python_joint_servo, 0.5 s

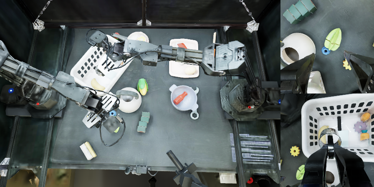R joints -8 35 -36 -5 58 30, 91 161 186, 14 53 -84, 83 -52 -19, 7. L joints -19 -6 31 0 49 24, -107 138 119, -9 -25 -96, -73 67 -11, 61. Camera -279 -2 925, 32 2 -95, 2 -100 -1
right.servo_j([-0.139, 0.603, -0.635, -0.088, 1.011, 0.522])
right.gripper.move(0.007)
left.servo_j([-0.323, -0.109, 0.544, 0.005, 0.860, 0.411])
left.gripper.move(0.061)

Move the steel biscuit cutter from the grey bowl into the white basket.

right.servo_j([-0.169, 0.748, -0.739, -0.027, 0.939, 0.379])
right.gripper.move(0.000)
left.servo_j([-0.421, 0.091, 0.383, 0.060, 1.034, 0.445])
